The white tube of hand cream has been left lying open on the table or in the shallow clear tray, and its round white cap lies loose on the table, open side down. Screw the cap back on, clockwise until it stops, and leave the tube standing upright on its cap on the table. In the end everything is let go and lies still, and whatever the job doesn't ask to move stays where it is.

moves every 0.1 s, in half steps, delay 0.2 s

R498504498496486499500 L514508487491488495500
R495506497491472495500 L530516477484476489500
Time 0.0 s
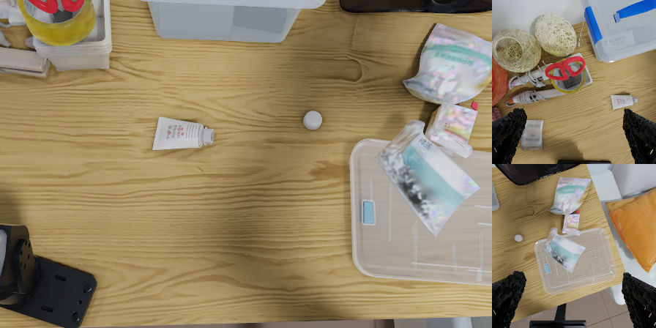C570 R588599298517589542594498467094 L454601337515588545596498472094

R488514500487460494494 L541528467475464486495
R480520501483452495494 L542538458469456483495
R468526501481448497493 L535550455465450484495
R458532503481446497500 L533556456463446484500
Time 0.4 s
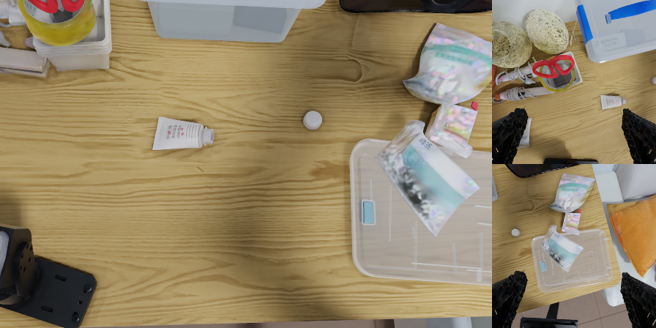C570 R588601299515591539598493479089 L461603334517589541598490481090

R449540509481444497494 L531560458463446484500
R443552510479444497500 L534560460463446484500
R442562516479446497495 L532562462463446484495
R445564520481448497500 L537562465465446484495
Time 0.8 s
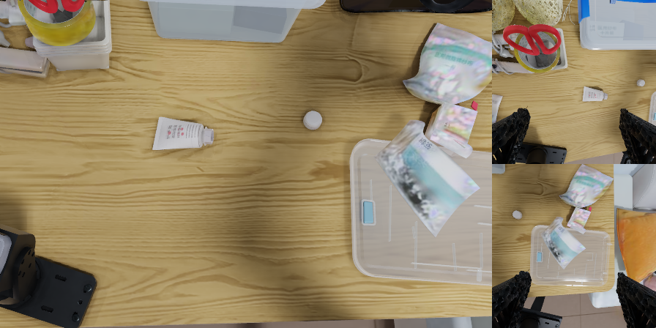C570 R582607301510593534599488504082 L468610329517594530598480505088

R448564527483448495495 L537564469467448483495
R451566533485450492500 L544564474468448481500
R451568537486452492495 L547562480470450479500
R451570537486452490500 L548560482470450477500
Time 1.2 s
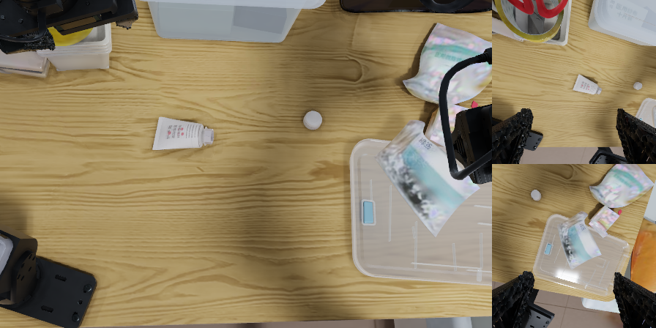C570 R572617304502597526595490530077 L473620324517597518593478531081

R468548528490464491500 L538544487479462481500
R469548530493466493500 L538544487479464481500
R467552530491464493500 L540546487477464482500
R468550524491468493500 L534542486479470483500
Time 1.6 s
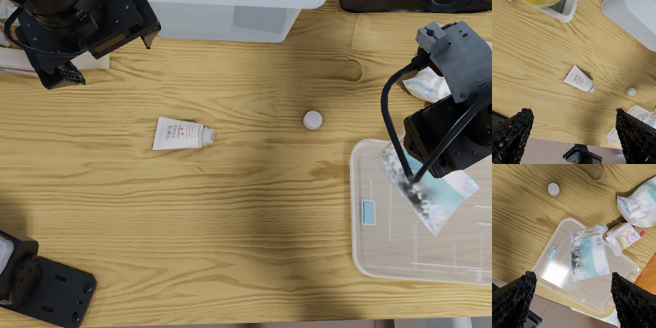C570 R566627309501598520587489549074 L478628322521597512583476551081

R462558525489466494493 L534546486477468484493
R462560527489464494493 L538548485477466482493
R467550522489468494500 L534542484477470484500
R466558524487466494500 L536546484475468482500
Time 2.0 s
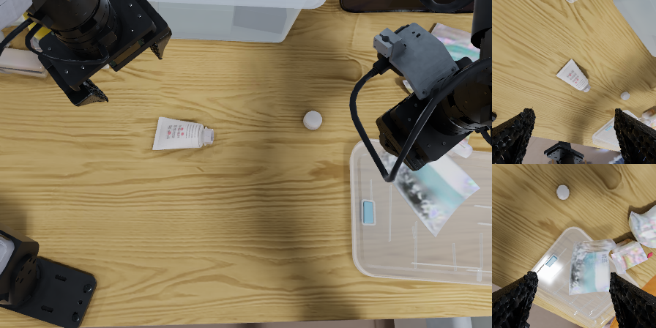C570 R559635313501599516577490563068 L482635321526596507572476565074

R464562524487462494500 L536548486474464480500
R467552520489468494500 L532542486477470484500
R465558520485464494493 L534546486475468482500
R465562522485460492493 L538546487474466480500
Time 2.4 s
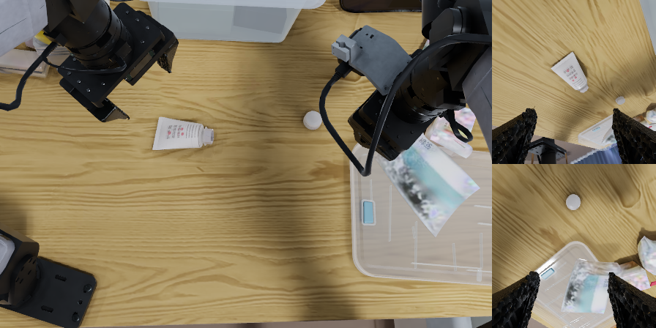C570 R553644318501599510565492575068 L486642320531595501559479578074

R472548517487468494500 L530540487477472484500
R471548521487464494500 L532542486475470484493
R472542527489462494500 L535540490474466480493
R476530524491468495500 L528536487477472484500
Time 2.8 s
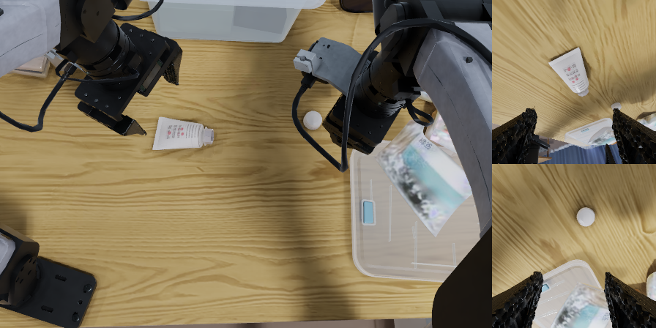C570 R548654320502600503553496585061 L489649320537593499546483587071

R476532526495474497500 L524532486477474484500
R480526524498482498500 L525524490479476485500
R480526526500486498500 L522524488479476485500
R482526523498488498500 L518524489480480487500
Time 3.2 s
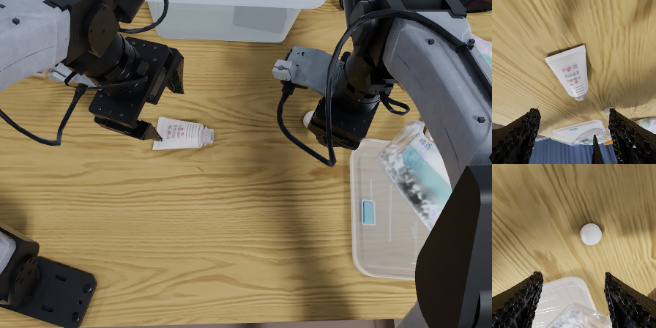C570 R545661323504600500542498591061 L492654319543590497533487593068

R485518519498490498500 L514518489482484489500
R489512516498492500500 L514516487482484491500
R491508516500494500500 L512516486482484491500
R490510514 L511518484480484491500
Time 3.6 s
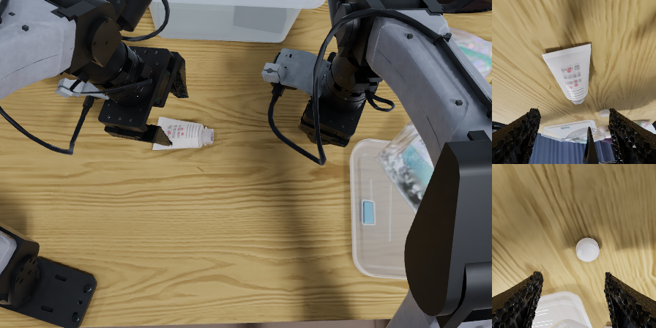C570 R543666326505600500540498592061 L494657319547588496525491596068

R488512512 L512520486480484489500
R488514510496494501500 L512520486480486489500
R490514510496494499500 L510518486480486489500
R491508508496496499500 L508512488485488492500
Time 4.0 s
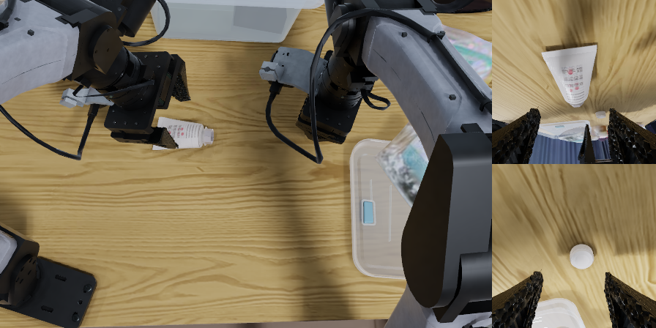C570 R542668328504600501539497592061 L495659319550586496518495598068

R491502508 L504506489487492494500
R493496505 L502504489489494496500
R492496503 L502504486489496496500
R492496503 L500504486489496496500
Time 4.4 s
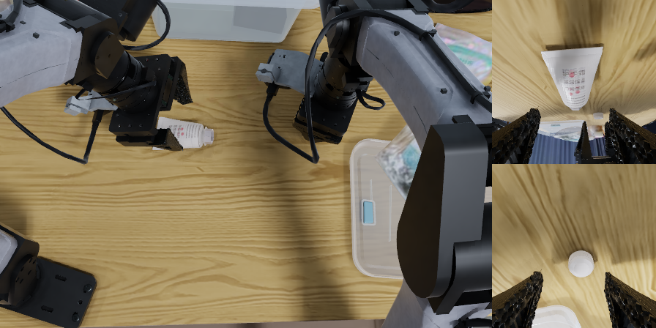C570 R542669328505600500539498592061 L496660319552585496514496599068

R492496503 L499504484489498496500
R496498499 L500504488489498498500
R498500490494498501500 L498502490492498499500
R502500486494498499500 L499502492
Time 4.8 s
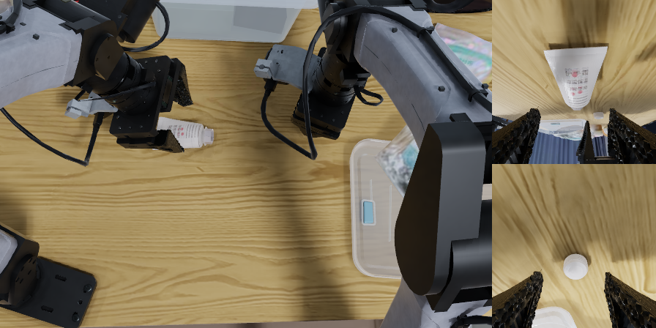C570 R541669330505600502538496592061 L496661319553584494513498599068

R502500487494498501500 L497500496
R500500490 L497500496
R501500494 L497502496
L497502496
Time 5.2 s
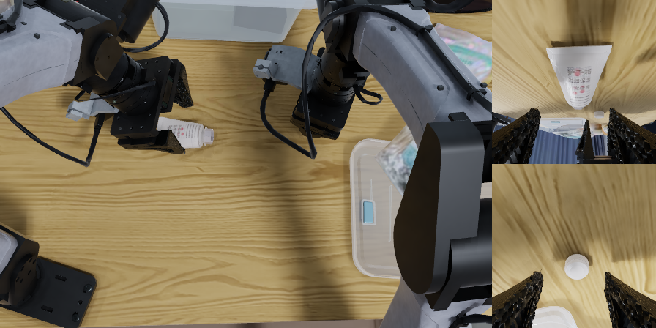C570 R541669329505600500537498593061 L497661318554584493513500599068

L497502496
L497502496
hold
hold
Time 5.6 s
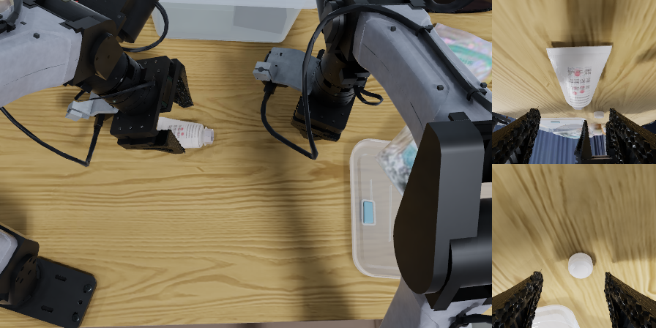C570 R541669328505600499537499593061 L497661318554584493512500599068

hold
hold
hold
R499508504500500500492 L507514505502500500492
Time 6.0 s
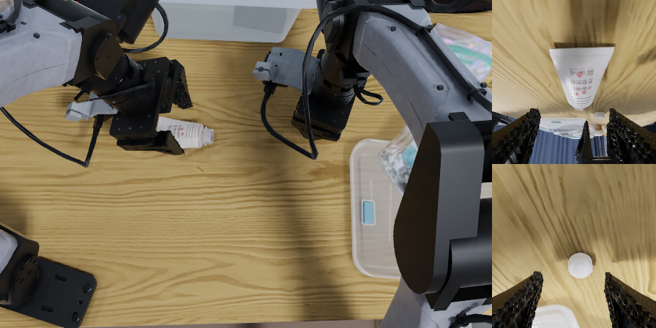C570 R541669328505600499537499593061 L496661318554584492512501599068

R499516506500500500492 L512526508502498498492
R501520508 L516534511
R502518510 L519528517505498495500
R500514512 L522518521509498494500
R498512514 L523512518509500492500
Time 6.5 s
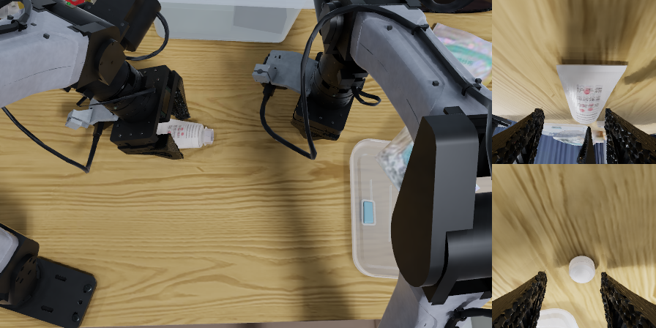C570 R541671328505600497537501593054 L496666317552585490511506599060

R499512516506500501500 L523512514509500494500
R499514516506500501500 L522514512509500494500
R499514516506500501500 L522514512507500495500
R500512514508500501500 L520512513507500495500
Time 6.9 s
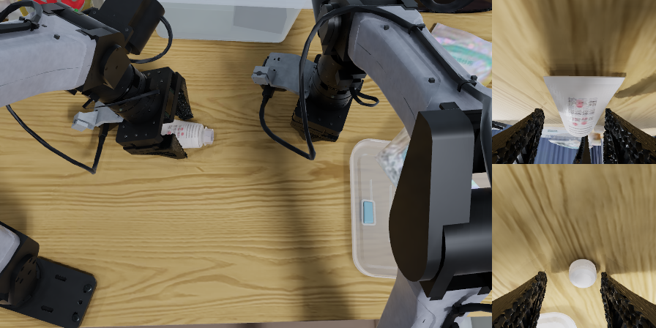C570 R541673328505600496537502593054 L497669318553584491510505599060

R500510514508500501500 L518506513507500495500
R500508512506500501500 L516500511509502494500
R499508508 L514498510507502495500
R501508506 L514498508508502497500
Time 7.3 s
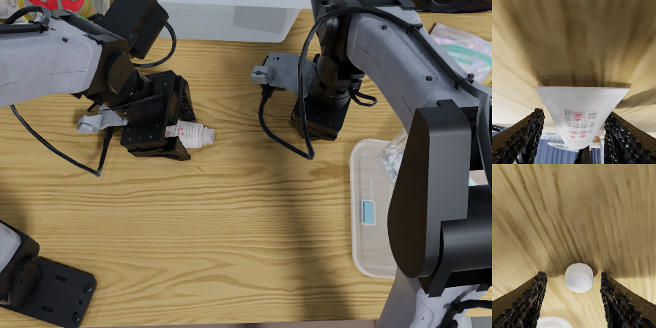C570 R541673329505600497537501593054 L498671319554584491509504599060

R501508506 L513498506508502497500
R501508506 L511498506508502497500
R500508500 L509498507506502497500
R501508496 L505498507
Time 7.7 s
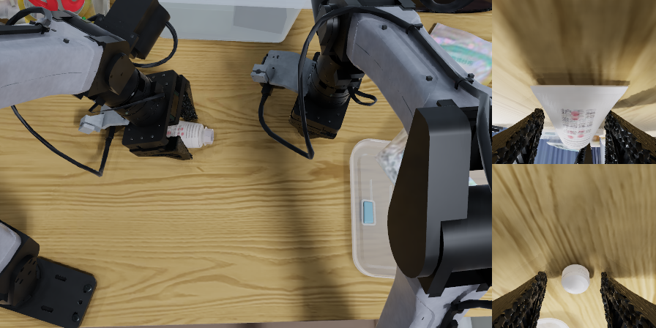C570 R541673330505600499536499593054 L499671319554584492510503599060

R501506494 L505498505
R501504496
hold
hold
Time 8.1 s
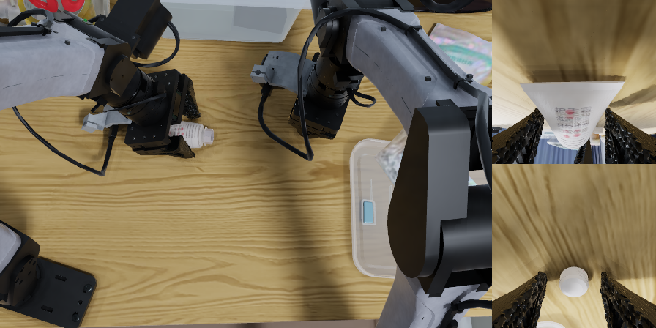C570 R541674330505600500536499593054 L500671319555583494510501599060

hold
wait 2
R502500498500500500467 L498500500500500500460
R502500498500500500467 L498500500500500500460
R500500498500500500483 L498500500500500500460
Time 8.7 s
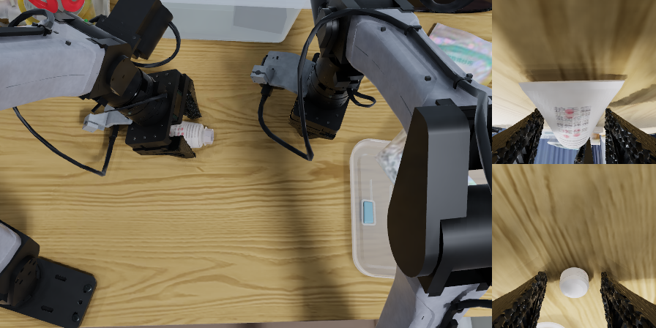C570 R541674330505600499537499593039 L500671319555583493510501599042

R500498498500500500495 L500498500500500500460
R500498498500500500495 L500498500500500500460
R500498498500500500495 L498500500
R500498498500500500505 L500498500
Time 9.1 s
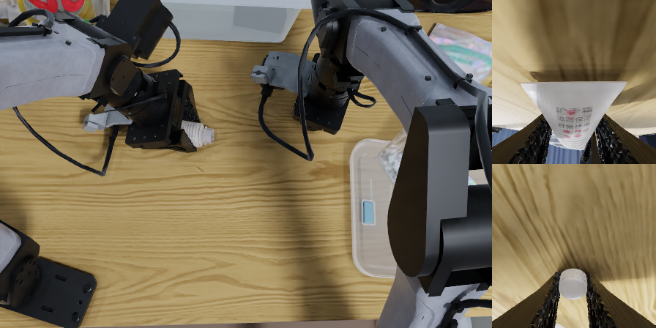C570 R541674330505600499537499593026 L500671319555583493510501599042

L500498502
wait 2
R502476486504500501500 L502478502505508495490
R505454473508498501500 L504460501510514490490
R505426459523492502500 L514432500516524485490
R505396459539488503500 L524408498521532478490
R501370467554484507500 L534392498524536476490
R497360480564482507500 L539392489524538474490
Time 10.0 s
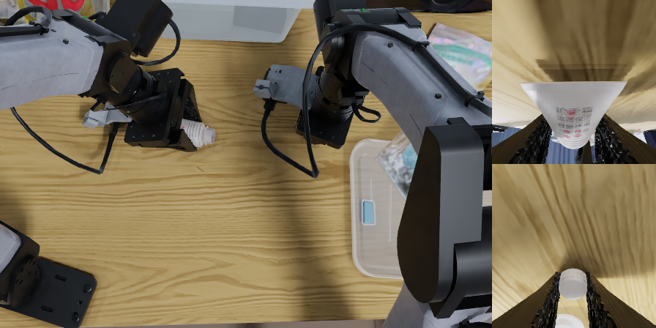C570 R542670321504600502534497594026 L501665320558581493517496598042

R495362483564480509500 L543394480520540476490
R494368477562480508500 L549396475520542476490
R492368475560480508500 L556394474520542476490
R489366473560480508500 L557392476522540474490
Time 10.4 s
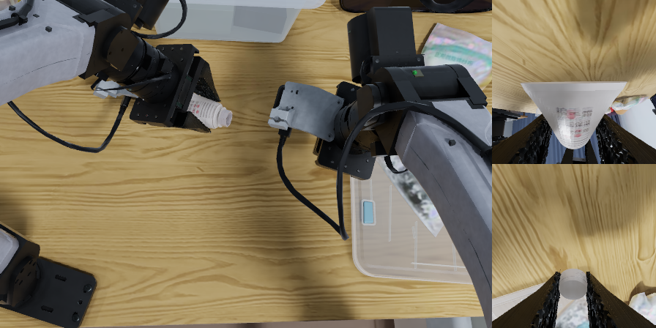C570 R542650312499596529527473592026 L507651320565576492532482593042

R487366472560480508500 L560392473522540474490
R487370470560480506500 L561392475522540474490
R487376470558480506500 L561396475524540474490
R487382470558480506500 L559402476522540474490
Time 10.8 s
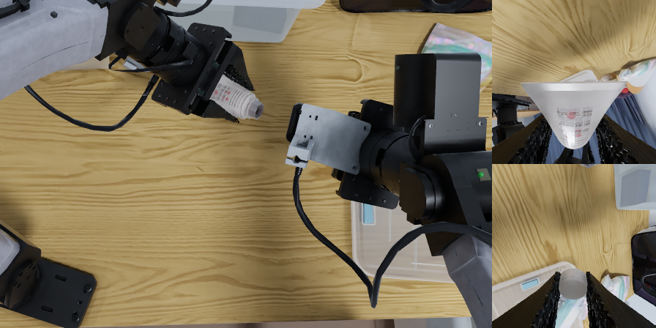C570 R541632305492584554520448583026 L517638318570570487546470584042

R485392474558480506500 L557414478520540476490
R484398478558480506500 L557420478518540477490
R484404491560480508500 L553426479518540477490
R482404501564480509500 L549428477520540476490
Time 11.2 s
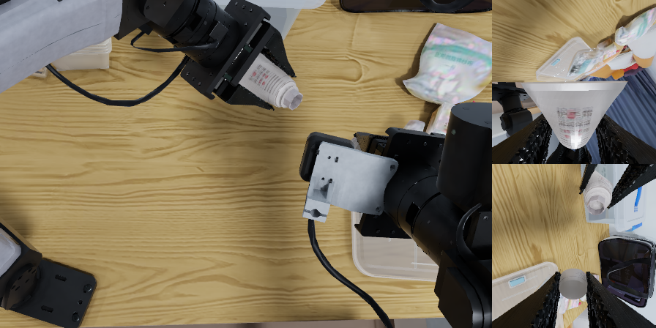C570 R540619298484569571515431570026 L526624316575564482555455570042

R484420511560482506500 L535442480517532481490
R483428517554484505500 L524458484513526484490
R485430521547486504500 L514470485510522486490
R489430520545490504500 L514472487508520488490
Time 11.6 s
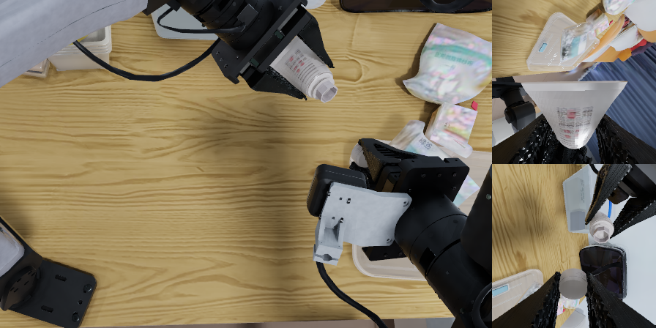C570 R538614296476553581513418557026 L532616315577559476560445558042

R491432518545490504500 L516470489508518488490
R492434514541492503500 L514472489508516488490
R494434511537494502500 L508478488506512489490
R494432511533496501500 L507482491505510491490
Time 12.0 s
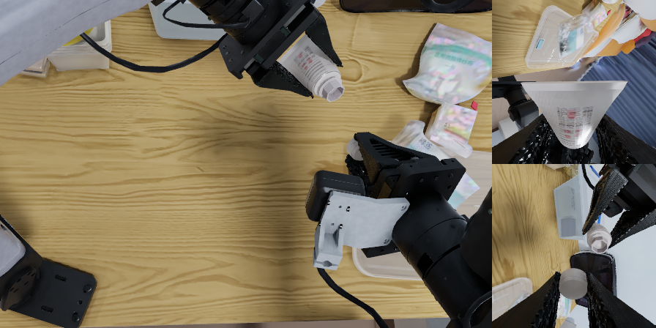C570 R538614297472545584512414550026 L533614314577558473562442553042

R495438509529498501500 L507484491503508493490
R497444509525498502500 L505484491503508493490
R497446507522498500500 L505484493503508493490
R499454506520500501500 L505486495503506493490
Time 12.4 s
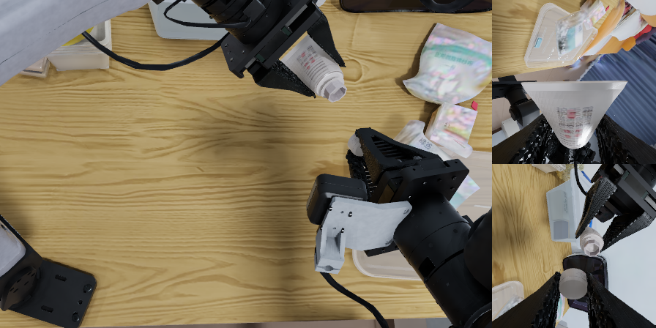C570 R537611298470540587512412545026 L533614314577557473562441552042

R499462504516500499500 L505490495501504496490
R500470502512500500500 L504496497
R500482502
R500488502
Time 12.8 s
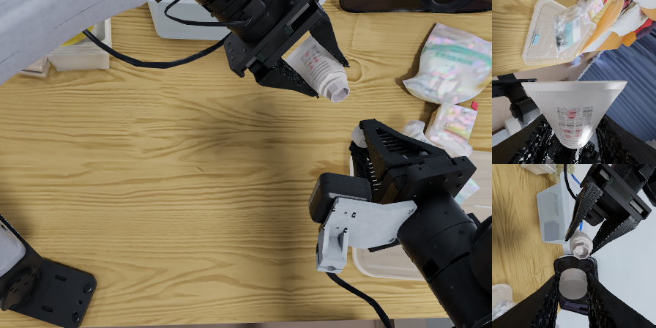C570 R537607298470533589512408538026 L534612313578556471562439549042

R500492500
R500492500
R500494500
R500494500
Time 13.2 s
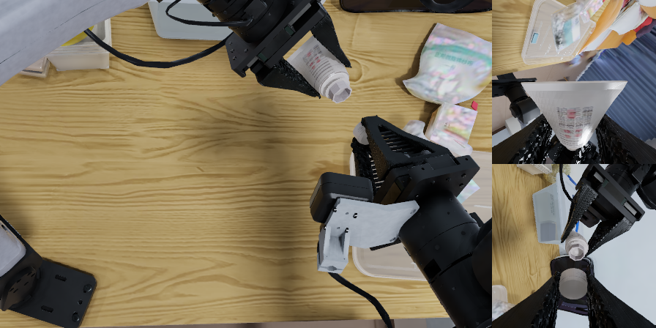C570 R537606298470532590512408537026 L534612313578555471562439549042

hold
hold
hold
R500504500
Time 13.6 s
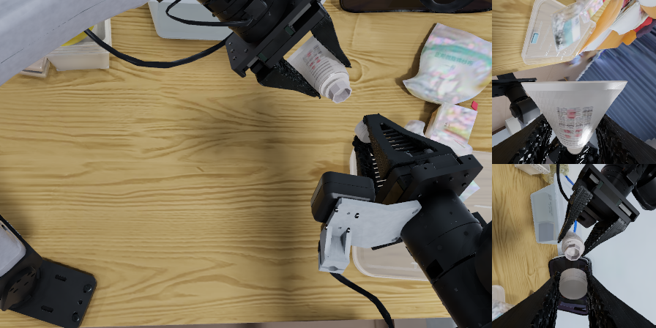C570 R537605298470531590512407536026 L534612313578555471562439549042

hold
hold
R500504500
R500504500
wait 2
R494508511
R490512522500498502500
R489512528
R493510530505500503500
R495512527505502503500
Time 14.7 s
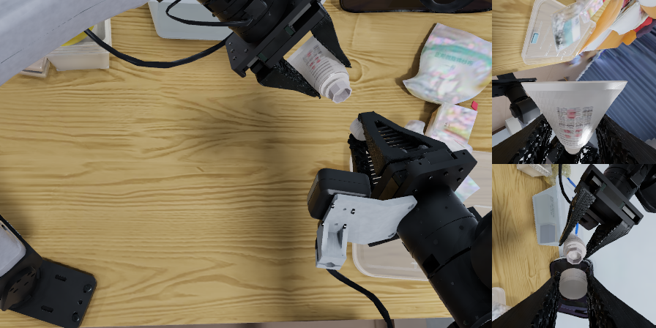C570 R535606300468533589511408538026 L534612313578555471562439549042

R498516525505504503500
R496522523
R498526523498506502500
R498526523498506502500
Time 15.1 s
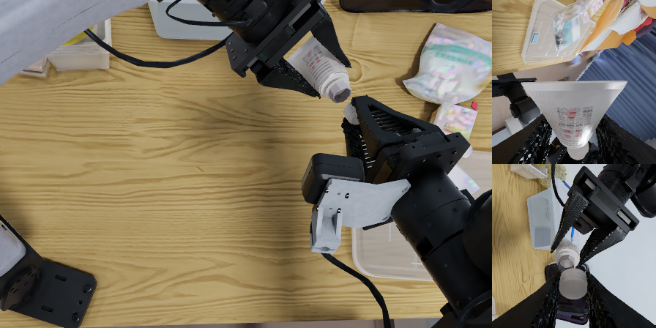C570 R534605303466530589511407535026 L534612313578555471562439549042

R501524518498506502500
R504524513498506502500
R506522509498506502500
R505522505498506502500
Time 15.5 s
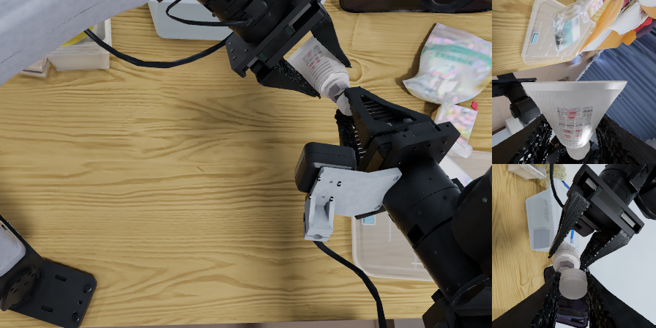C570 R533605305466529589511407535026 L534612313578555471562439549042

R505524505496506501500
R505526505496506501500
R505520503
R504512501
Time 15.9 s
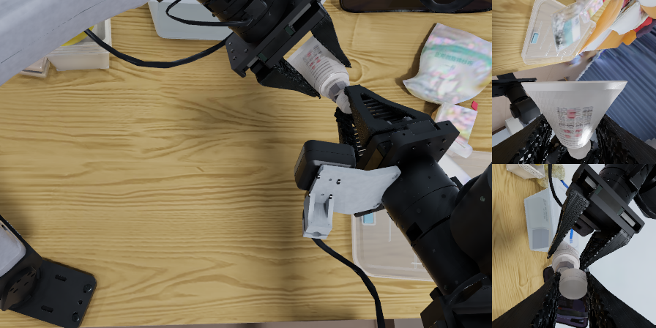C570 R533607306467530590512407535026 L534612313578555471562439549042

hold
hold
hold
hold
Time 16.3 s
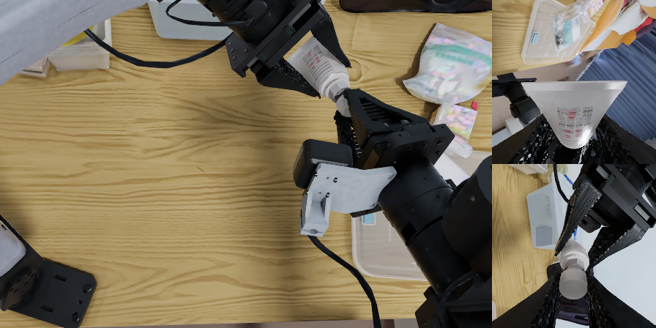C570 R534608306469531590512407536026 L534612313578555471562439549042

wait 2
R495504507
R494506513
R492504515
R495506519
R495506519
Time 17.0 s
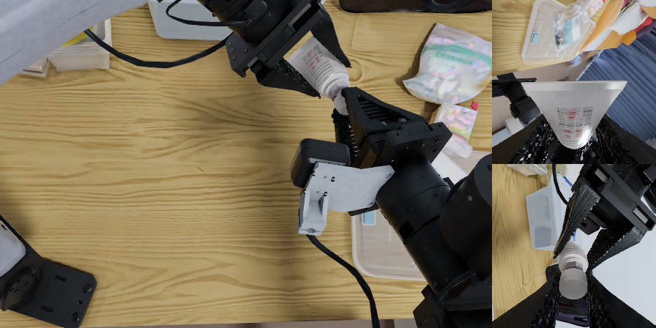C570 R533608307468530590512407535026 L534612313578555471562439549042

R497506521
R499506516
R498504514
R500502510 L501496494
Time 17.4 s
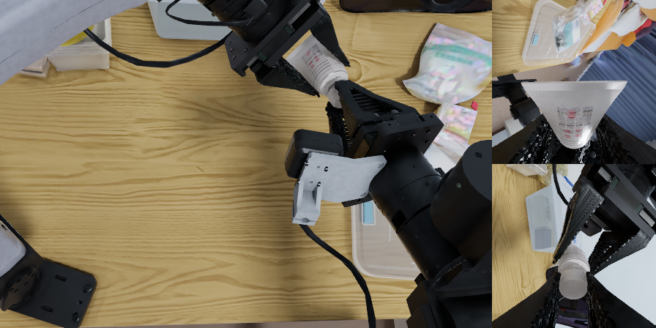C570 R532610309468531590512407536026 L534612314578557472562439550042

R501500508 L503496491
R501500508 L503496491
R501500508 L503494491
R501500508 L503496491
R501500506 L503496491
R501500506 L503496491
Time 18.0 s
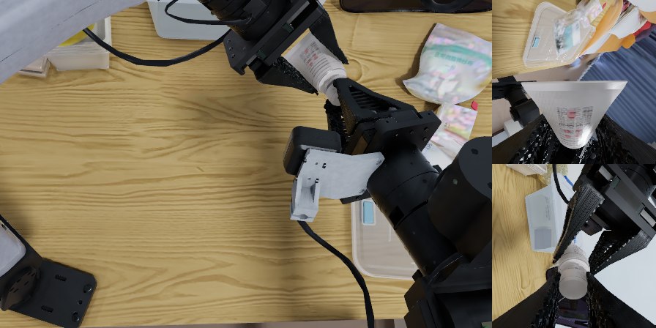C570 R532610310468530590512407536026 L534613314578557473562439550042

R501500504 L502496489
L502496489
L502496487
L502496487
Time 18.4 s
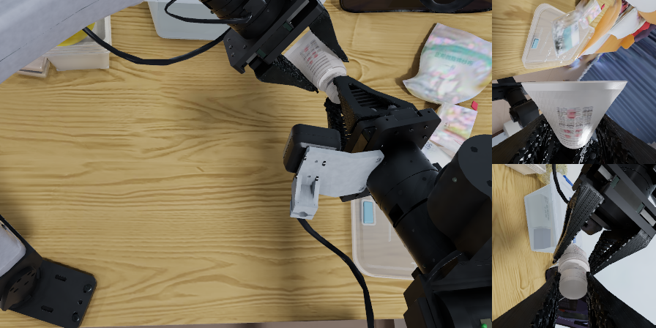C570 R532610310468530590512407536026 L534613315578557474561439550042

L502496487
R500500502484514539500 L502496487
R500500502469526578500 L500496488
R500502502454538611500 L500498488
R500502500447544627500 L500498488
R500502500444546635500 L500498488496504499490
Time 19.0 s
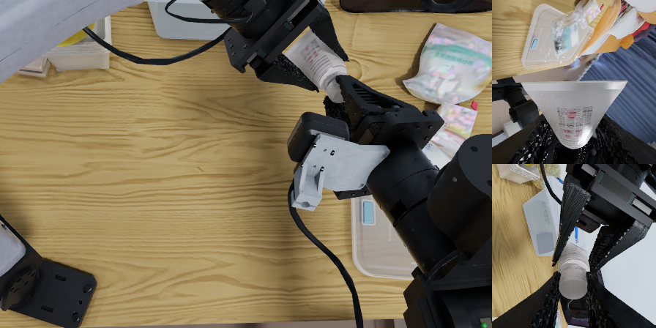C570 R532609311468531590539418542026 L534612315578557474561438550042

R500504500443548640500 L500498488
R500504500441548642500 L500498488
R500504498441548642500 L500498488
R498504498441548644500 L500498488
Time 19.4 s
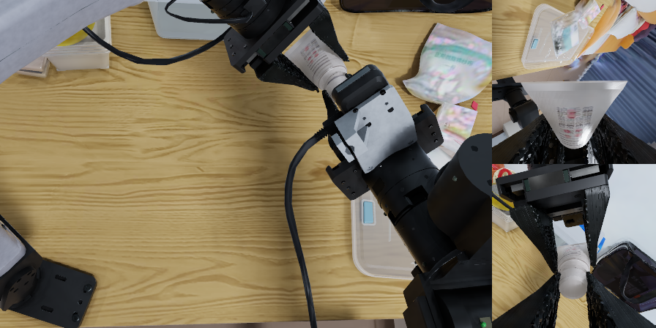C570 R534608312468533589586472542026 L534612315578557474561438550042

R500506498439546642500 L501498492
R497506496439546642500 L499500494
R497506496439546642500
R497504496439546644500
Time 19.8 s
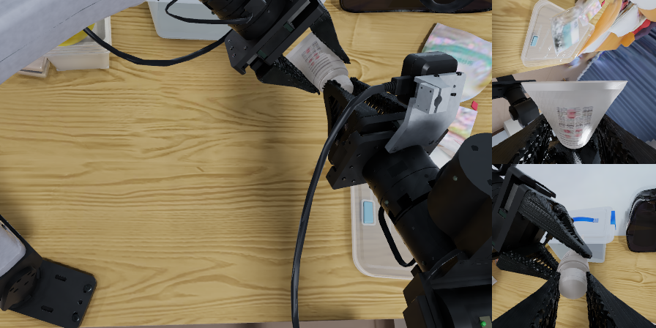C570 R535609312465533588588543518026 L534612314578556472561439550042

R499504496439548644500 L501500496
R499504496440548646500
R500500498438550651500 L502498498
R500500498439550652500 L504496497
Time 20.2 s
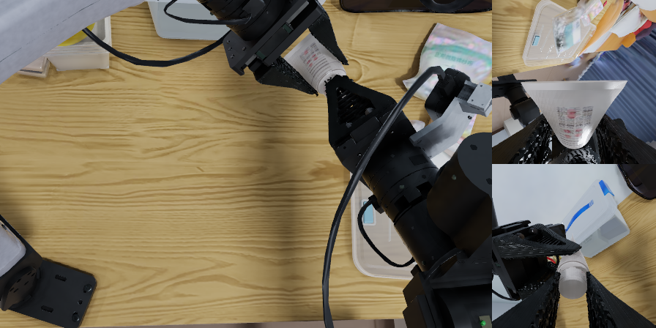C570 R536611312463533587544588485026 L533613314578556472562440550042

R500498498439552652500 L504496497
R500498498454538613500 L504496497
R498494498471524578500 L506494499503504495490
R498492498484514547500 L506494499503504493490
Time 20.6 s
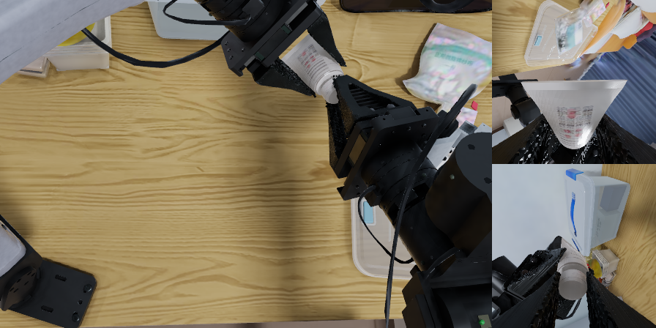C570 R536613311462532587479588458027 L533613314577557472563441551042

R496490499491506530500 L506492499503504493490
R496488499495504521500 L506492499503504493490
R496488499497502517500 L506492499503504493490
R496488499498500513500 L506492499503504493490
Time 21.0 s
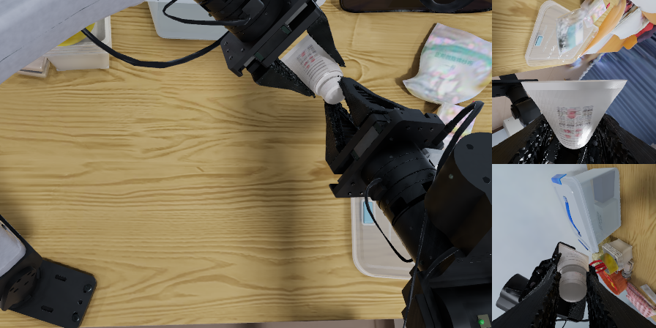C570 R536614311463532587464581455026 L533613314577557472563441551042

R496488499500500512500 L506492499503504493490
R496488499500500510500 L506492499503504493490
R496488499500498510500 L506492499503504493490
R496488499500500510500 L506492499503504493490
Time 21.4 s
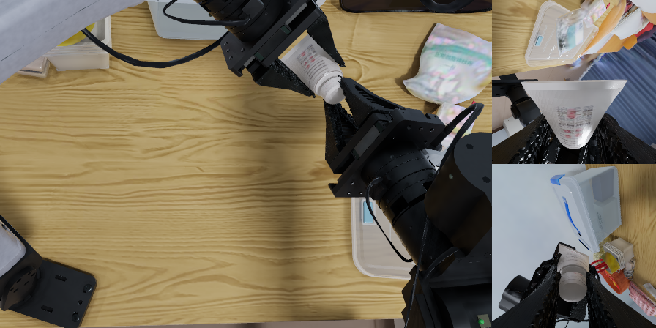C570 R536614311463532587462580454026 L533613314577557472563441551042

R496488499502498510500 L506492499503504493490
R494488499501498508500 L506492499503504493490
R496488499501498508500 L506492499503504493490
R494488499501498508500 L508492499503504493490
R496488499501498508500 L506492499503504493490
R496488499501498508532 L506492499503504493490
R496488499501498508532 L506492499503504493490
R491494495499496506520 L508492499503502493490
